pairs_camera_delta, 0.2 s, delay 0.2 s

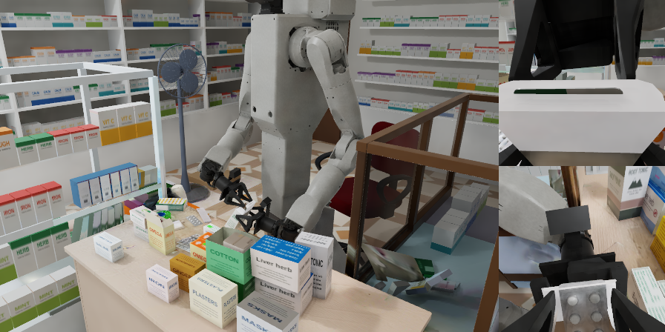R -12 142 1505, 75 55 -36, -61 36 -71, 47. L -25 189 1533, -84 -34 42, 52 -30 80, 69. Base. Head 0 66. Camera 813, 0 -94 -34

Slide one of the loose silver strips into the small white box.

R: rotation rx=+0.0 ry=+0.0 rz=-0.1 grip=+15 | L: position x=+0 y=+0 z=+0 grip=-3 | head pan=+0.0 tilt=+0.1
